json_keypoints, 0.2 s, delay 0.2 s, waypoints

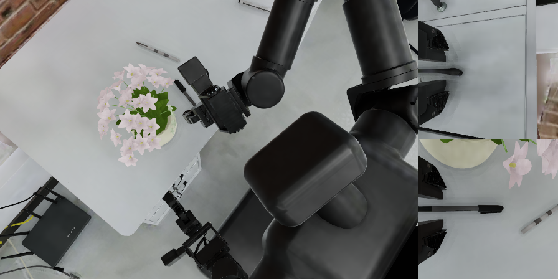R 375 -90 15, 44 -12 -89, -25 -97 0, 30. L 340 138 -182, 95 -22 -21, 21 0 98, 27. Camera 140 162 931, 16 -21 -96, -79 -61 0
{"right": {"points": [322.1, -76.1, 122.2, 381.0, -65.9, 15.2, 368.3, -114.3, 15.3]}, "left": {"points": [225.9, 164.3, -156.8, 345.3, 138.4, -159.0, 335.3, 138.5, -204.7]}}

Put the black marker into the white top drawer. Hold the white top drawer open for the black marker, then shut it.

{"right": {"points": [322.0, -76.0, 122.1, 380.3, -67.6, 15.0, 368.7, -112.3, 15.1]}, "left": {"points": [226.1, 163.8, -156.9, 345.2, 138.1, -161.2, 336.0, 138.2, -203.2]}}
